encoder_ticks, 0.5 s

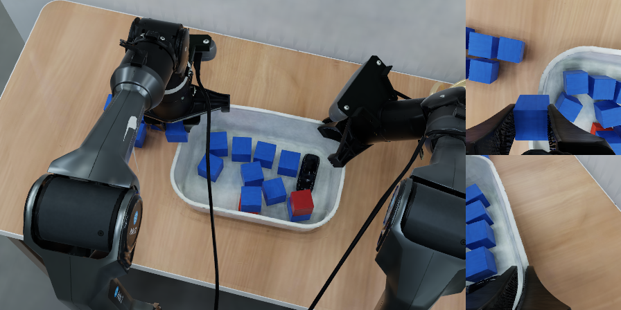R joints -10 111 -68 52 60 -105, 379 -51 68, 15 66 -73, 94 -33 -11, 10. L joints 1 92 -66 1 67 -12, 303 173 112, 6 0 -100, 24 -97 1, 30. Camera -115 -28 959, 41 11 -90, 26 -97 0
1931,3314,1272,2635,2727,853,10,2059,3090,1293,2059,2808,1915,30

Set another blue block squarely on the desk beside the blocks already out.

1931,3314,1272,2635,2727,853,5,2138,3195,1265,2064,2775,2118,0
